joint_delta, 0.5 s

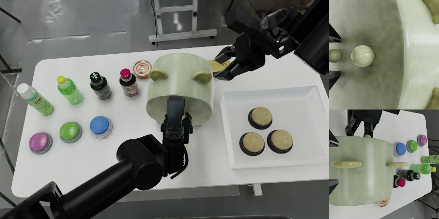R joints -77 -40 81 -74 -37 23 56, 559 -120 309, 7 64 -77, 99 -11 0, 47. L joints -31 20 -62 -88 61 19 54, 491 -1 134, 76 -8 -64, -10 -99 0, 42. Camera 150 -1 909, 43 5 -90, 0 -100 -6

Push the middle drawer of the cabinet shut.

R500500499500500499500499 L544529487446481476523499
